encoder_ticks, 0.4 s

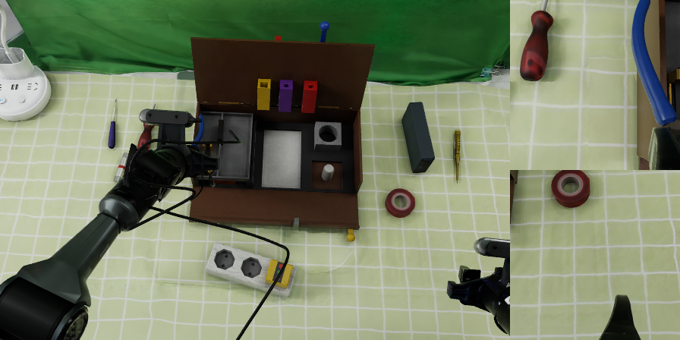R joints -16 55 -37 16 42 -24, 249 -328 176, 57 1 -82, 1 -100 -1, 47. L joints -22 104 -75 16 34 -32, 446 167 120, 54 -6 -84, 0 -100 7, 19. Camera 11 9 1027, 42 3 -91, 7 -100 0
1868,2677,1624,2225,2531,1779,47,1792,3235,1189,2233,2435,1686,19

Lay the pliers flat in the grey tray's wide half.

1869,2683,1624,2223,2530,1781,48,1708,3310,1084,2336,2488,1544,5
